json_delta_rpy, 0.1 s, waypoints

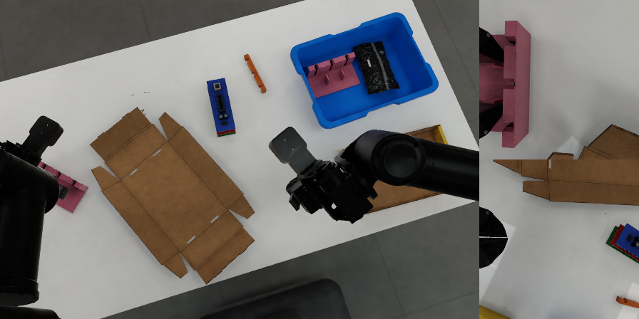R 323 -119 154, 23 12 -97, 43 -90 -1, 0. L 505 410 26, 1 0 -100, -70 -71 0, 45. Camera 209 37 1024, 23 -7 -97, -29 -96 0

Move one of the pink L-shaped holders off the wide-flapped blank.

{"right": {"position": {"x": -0.8, "y": 0.2, "z": 0.9}, "rotation": {"roll": -0.1, "pitch": 0.2, "yaw": 0.2}}, "left": {"position": {"x": -1.0, "y": -0.3, "z": -7.0}, "rotation": {"roll": 0.3, "pitch": 0.1, "yaw": -0.4}, "grip": 0.33}}
